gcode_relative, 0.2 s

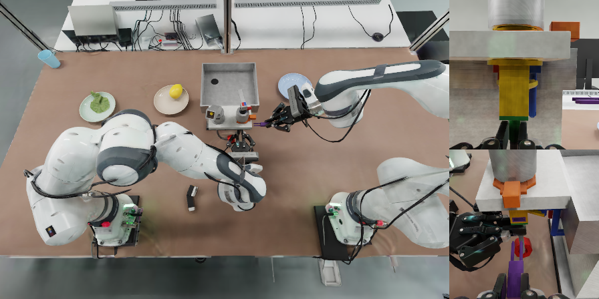R 338 -166 210, -3 75 -66, 100 3 -1, 15. L 333 -46 163, 100 2 7, 2 -100 1, 10. Camera -54 20 937, 35 1 -94, -1 -100 -1

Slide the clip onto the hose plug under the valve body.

T1 G91 G1 X0.0 Y0.0 Z0.0 A0.0 B0.0 C0.0 S0.0
T2 G91 G1 X0.3 Y-0.4 Z1.8 A0.0 B0.0 C0.0 S0.0
